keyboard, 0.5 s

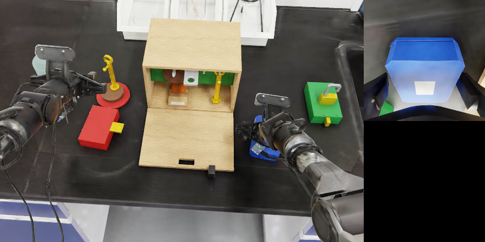R 223 794 493, 12 86 49, -97 0 24, 88. L -243 640 572, 12 53 84, -99 0 14, 48. Camera 816, 0 82 57, 100 0 0

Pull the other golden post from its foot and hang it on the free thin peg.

L> d30 f31 w30 k8 e2 j1 x8
